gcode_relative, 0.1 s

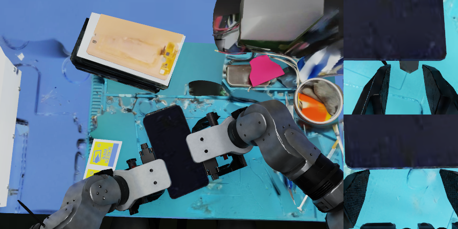R 204 -41 14, -19 52 -83, 94 34 -1, 76. L 150 43 12, 15 -53 -83, -94 -33 4, 34. Camera 148 -3 704, 18 3 -98, 0 -100 -3

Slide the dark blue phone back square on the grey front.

T1 G91 G1 X1.4 Y1.4 Z0.3 A0.1 B0.0 C-0.2 S75.1
T2 G91 G1 X1.3 Y-0.2 Z0.6 A-0.1 B0.0 C-0.1 S33.1
